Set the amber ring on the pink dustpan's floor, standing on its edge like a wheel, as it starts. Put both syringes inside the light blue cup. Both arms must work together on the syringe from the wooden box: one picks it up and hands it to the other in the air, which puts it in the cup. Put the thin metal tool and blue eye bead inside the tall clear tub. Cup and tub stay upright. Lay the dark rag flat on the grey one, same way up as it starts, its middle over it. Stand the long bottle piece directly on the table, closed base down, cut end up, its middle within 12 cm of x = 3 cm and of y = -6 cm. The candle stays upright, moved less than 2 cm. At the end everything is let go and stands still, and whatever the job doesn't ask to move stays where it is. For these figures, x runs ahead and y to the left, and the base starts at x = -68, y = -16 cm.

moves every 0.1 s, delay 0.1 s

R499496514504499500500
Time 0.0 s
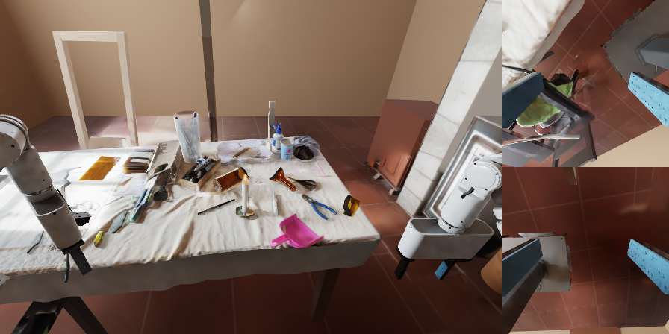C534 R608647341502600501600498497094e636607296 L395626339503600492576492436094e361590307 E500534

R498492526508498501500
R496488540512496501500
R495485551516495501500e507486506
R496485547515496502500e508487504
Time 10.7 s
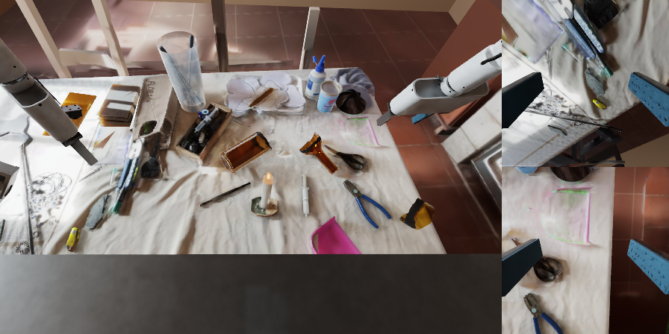C558 R604629371498594535600500507094e636593298 L395618336503600492577492436094e361582303 E500558

B519502503
B519502502
B519502502
B519502502
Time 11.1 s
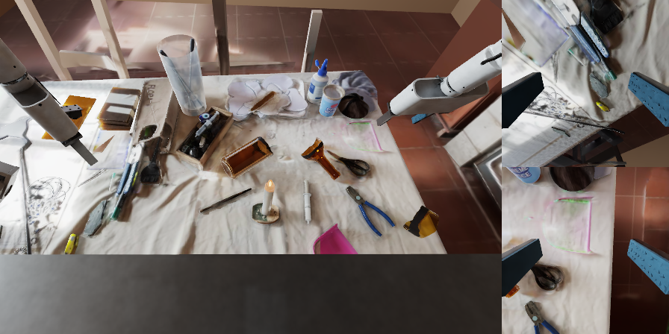C558 R606632373498594535600500507094e638597300 L397621340503600492576492436094e362585308 E500558

B519502502
B519502502
B514501502
B509501501
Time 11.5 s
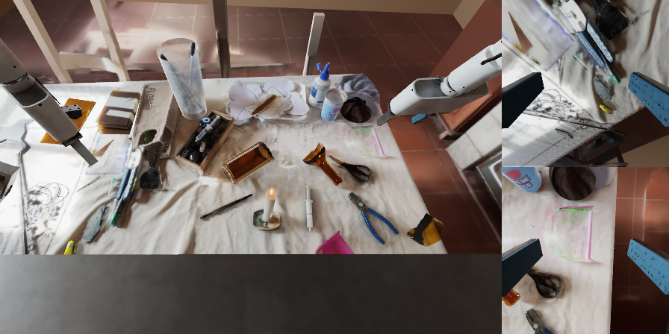C558 R603634371497594535600500508094e636598298 L394623334504600492577492437094e360587301 E500558

hold
hold
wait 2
R498503512504498501500
R495506524507496502500
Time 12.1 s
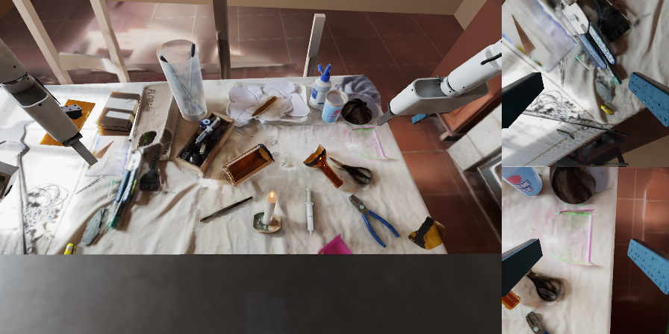C557 R606626373497593537600500507094e638592296 L397615339503600492576492435094e362579307 E500558

R492511536511494504500
R489514546514493506500
R489516548514493506500
R489515547514493506500
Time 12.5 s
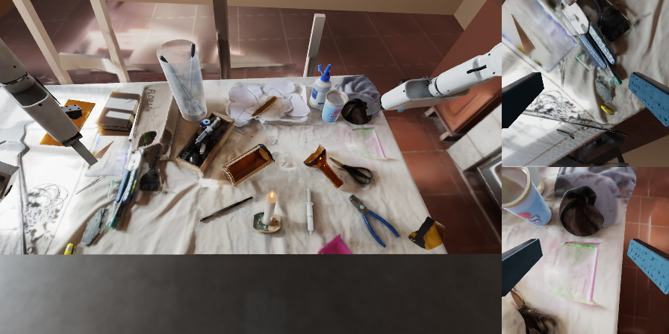C557 R602632391487584553598504518094e636596294 L397615339503600492576492435094e362579307 E500558

R490513540512494505500
R491511533510496504500
R494507524508497503500
R495505517506498503500
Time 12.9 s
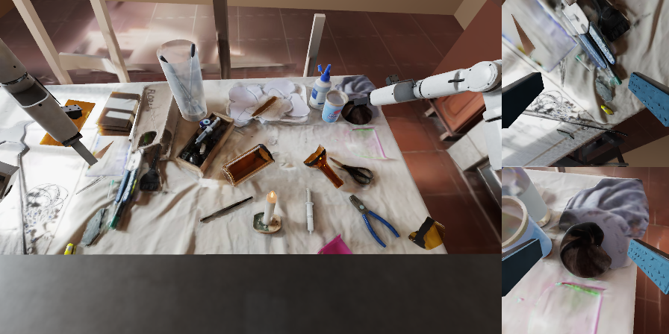C557 R599636406478573564596506526094e633601292 L397615339503600492576492435094e362579307 E500558

R497502508502499502500
R499501502
hold
hold
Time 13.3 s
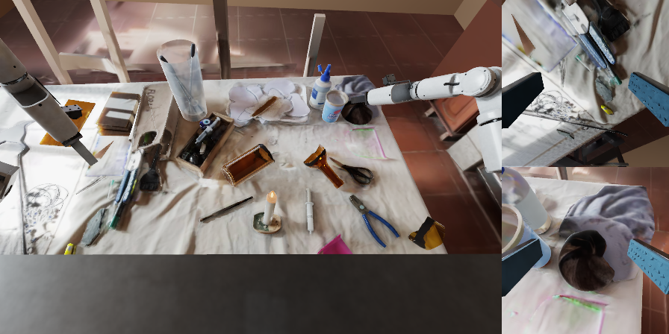C557 R598637408476572565596508527094e632602292 L397615339503600492576492435094e362579307 E500558

hold
R499512503501494500500
R498524506501489500500
R499530505500493501500
R498531504
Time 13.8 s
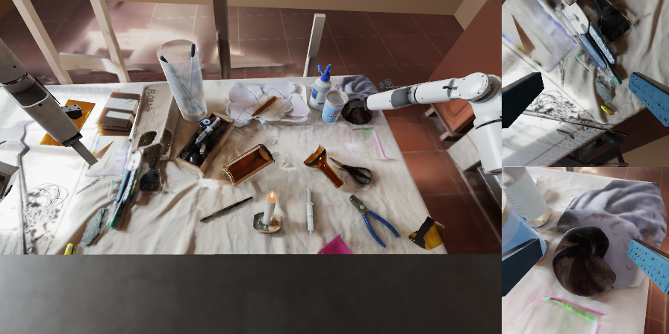C557 R598645410469571563593507537094e631602292 L397615339503600492576492435094e362579307 E500558

R498526503
R498520502
R499509501500500500460
R500502500500500500460
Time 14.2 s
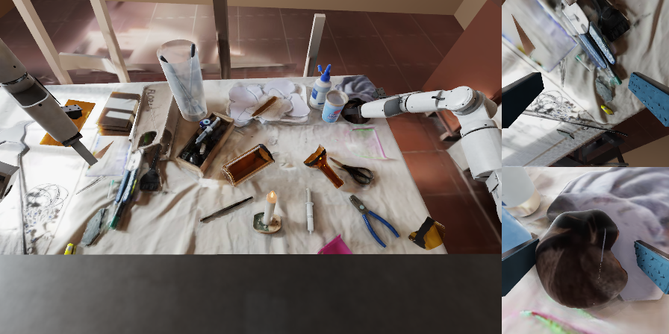C557 R597652411469570564593507537086e628604292 L397615339503600492576492435094e362579307 E500558

R500501499499500500460
R500502499499500500460
R500502499500500500460
R500502499500500500460
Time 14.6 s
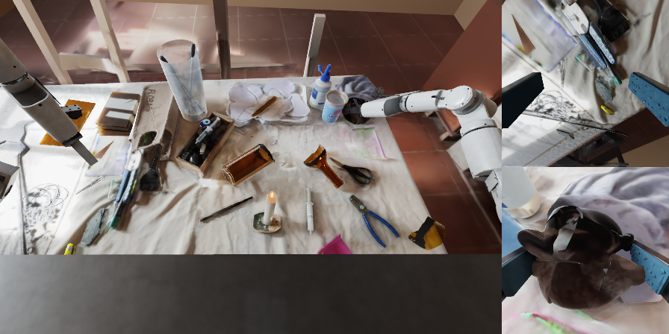C557 R597652412469570564592507537084e628604292 L397615339503600492576492435094e362579307 E500558

R501502499
R500502499
R500502499
R500502499
R500502499
R500502499
R501502499
R500501499
hold
R501502499
R501502499
hold
R500502499
R500500499
R500498499
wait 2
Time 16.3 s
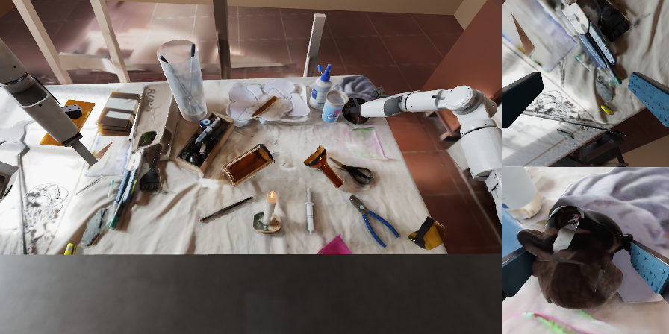C557 R597651411468570564592507537083e628604292 L397615339503600492576492435094e362579307 E500558

hold
hold
hold
R500501499499500500460
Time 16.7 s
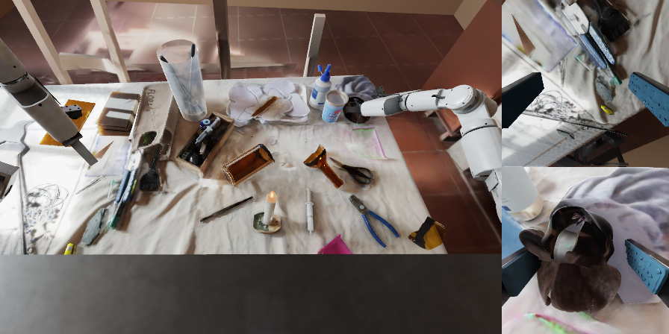C557 R597650412468570564592507537073e628604292 L397615339503600492576492435094e362579307 E500558

R500503498499500499460
R500500499500500500460
R500501499500500500460
R500501499500500500460
